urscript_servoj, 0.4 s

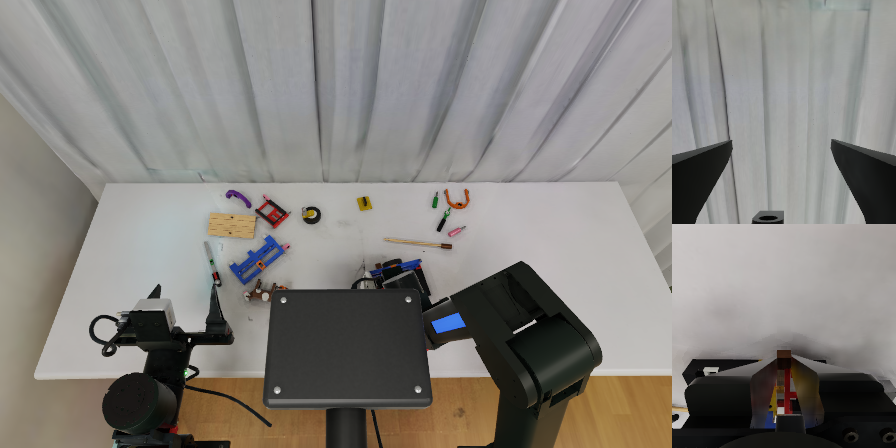R joints 26 114 35 12 3 10, 303 -112 20, 40 11 -91, -28 96 -1, 13. L joints 1 5 2 -1 1 0, 246 254 273, 100 3 -7, -3 100 0, 84. Camera 21 13 852, 52 1 -85, 2 -100 0
servoj([0.4538, 1.9812, 0.6157, 0.2092, 0.0489, 0.1682]) # right
rq_move(216) # right
servoj([0.0181, 0.0948, 0.0331, -0.0218, 0.0141, -0.0020]) # left
rq_move(0) # left

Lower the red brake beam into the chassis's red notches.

servoj([0.4543, 2.0111, 0.6237, 0.2246, 0.0461, 0.1694]) # right
rq_move(255) # right
